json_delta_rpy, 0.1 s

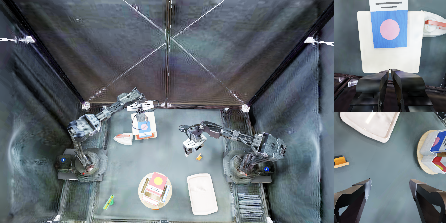R 46 -143 181, -42 20 -88, -48 78 41, 55. L 294 150 179, -3 -1 -100, -16 99 0, 0. Camera -224 9 1256, 44 -1 -90, 1 -100 2

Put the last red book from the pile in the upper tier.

{"right": {"position": {"x": 1.2, "y": -0.7, "z": -1.3}, "rotation": {"roll": -1.2, "pitch": -2.3, "yaw": 2.9}, "grip": 0.92}}
